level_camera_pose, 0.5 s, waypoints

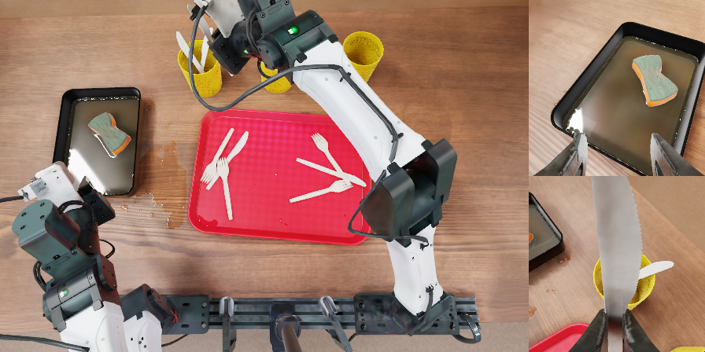R -93 550 428, -61 64 46, 58 -3 81, 10. L -350 627 170, -42 52 75, 87 0 49, 41. Camera 790, -1 96 29, 100 1 0
R477637357439564546558497581010 L412657293458552575587500549041

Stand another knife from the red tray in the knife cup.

R465635368444546569578501563000
